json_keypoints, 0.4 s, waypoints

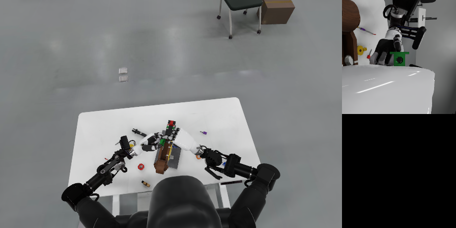R 358 20 361, 11 92 -38, 6 38 92, 32, tips -58 132 185, -66 180 196, -55 135 143, -77 133 138, -98 136 136. L 351 33 358, -42 -74 53, 90 -42 12, 33, tips 25 132 192, 32 183 203, 30 137 150, 52 135 148, 72 138 148. Camera 2 -7 1229, 50 -1 -87, -6 -100 -2
{"right": {"points": [345.0, -89.8, 407.2, 356.3, 10.5, 337.4, 359.3, 30.0, 385.0], "thumb": [-57.9, 131.8, 184.5], "index": [-66.3, 180.5, 196.0], "middle": [-54.9, 134.7, 143.2], "ring": [-77.2, 133.3, 137.7], "little": [-97.7, 136.4, 135.6]}, "left": {"points": [401.3, 121.6, 294.4, 375.2, 21.9, 361.2, 327.6, 44.2, 355.0], "thumb": [25.5, 132.5, 192.4], "index": [31.6, 182.7, 203.0], "middle": [29.7, 136.9, 150.4], "ring": [52.1, 134.6, 147.7], "little": [72.3, 137.5, 148.2]}}

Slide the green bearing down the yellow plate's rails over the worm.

{"right": {"points": [340.4, -125.7, 425.3, 352.1, -26.2, 353.3, 355.0, -4.8, 405.8], "thumb": [-57.6, 132.3, 184.3], "index": [-66.3, 180.3, 196.0]}, "left": {"points": [401.2, 121.6, 294.4, 360.4, 28.8, 359.3, 342.4, 37.2, 356.9], "thumb": [25.6, 132.1, 192.6]}}
